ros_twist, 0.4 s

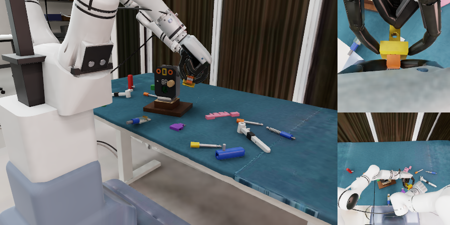R 336 -153 184, 19 43 -88, 55 -79 -26, 17, tips -9 100 116, -25 115 147, -24 69 86, -40 74 73, -55 78 62. L 352 -139 180, -74 -30 -60, 52 -82 -23, 39, tips -12 93 124, 3 128 151, 10 72 83, 28 75 80, 45 79 71. Camera -314 -648 377, 70 63 -35, 67 -74 0

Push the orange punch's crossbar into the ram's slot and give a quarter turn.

right_twist: {linear: {x: 0.001, y: 0.001, z: 0.000}, angular: {x: 0.00, y: 0.00, z: 0.00}}
right_gripper: {position: 0.030}
right_thumb: {thumb_x: 0.000, thumb_y: 0.000, thumb_z: 0.000}
right_index: {index_x: 0.000, index_y: 0.000, index_z: 0.000}
right_middle: {middle_x: 0.000, middle_y: 0.000, middle_z: 0.000}
right_ring: {ring_x: 0.000, ring_y: 0.000, ring_z: 0.000}
right_little: {little_x: 0.000, little_y: 0.000, little_z: 0.000}
left_twist: {linear: {x: -0.002, y: -0.001, z: 0.001}, angular: {x: 0.00, y: 0.00, z: 0.00}}
left_gripper: {position: 0.000}
left_thumb: {thumb_x: 0.000, thumb_y: 0.000, thumb_z: 0.000}
left_index: {index_x: 0.000, index_y: 0.000, index_z: 0.000}
left_middle: {middle_x: 0.000, middle_y: 0.000, middle_z: 0.000}
left_ring: {ring_x: 0.000, ring_y: 0.000, ring_z: 0.000}
left_little: {little_x: 0.000, little_y: 0.000, little_z: 0.000}
